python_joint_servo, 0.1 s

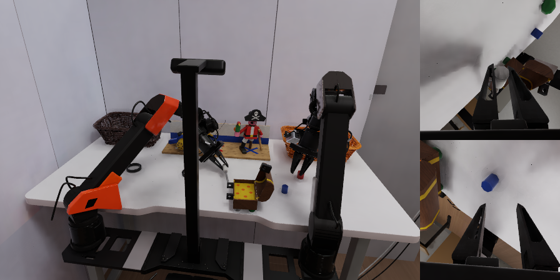R joints -5 111 -82 77 17 -34, 236 -298 70, -26 31 -92, 38 -84 -39, 35. L joints -36 141 -116 54 -52 -39, 297 -51 33, -41 -71 -58, 17 -68 71, 15. Camera -556 -117 520, 90 13 -41, 14 -99 1
right.servo_j([-0.082, 1.933, -1.427, 1.339, 0.300, -0.585])
right.gripper.move(0.035)
left.servo_j([-0.637, 2.469, -2.030, 0.940, -0.914, -0.681])
left.gripper.move(0.015)

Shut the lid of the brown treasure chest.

right.servo_j([-0.121, 1.915, -1.368, 1.354, 0.376, -0.499])
left.gripper.move(0.000)
